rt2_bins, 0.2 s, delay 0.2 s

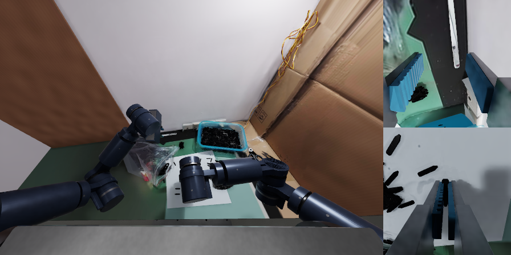R 307 10 51, 3 1 -100, -100 1 -3, 4. L 588 183 107, 37 -8 -93, 93 0 37, 39. Base. Head 0 51. Camera 154 1 703, 62 0 -78, 0 -100 0

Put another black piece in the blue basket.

0 153 113 145 130 124 124 255 128 128 128 128 128 128 145 128 128 128 128 128
